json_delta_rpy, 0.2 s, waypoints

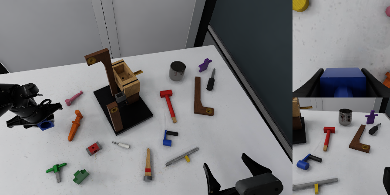R 176 -284 159, 94 5 -33, 6 -100 4, 104. L 445 260 69, 21 6 -98, 28 -96 0, 44. Camera 81 -54 646, 57 -9 -81, -16 -99 0

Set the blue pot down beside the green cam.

{"left": {"position": {"x": -40.3, "y": 1.6, "z": 0.0}, "rotation": {"roll": 2.2, "pitch": -0.9, "yaw": 20.3}, "grip": 0.00}}
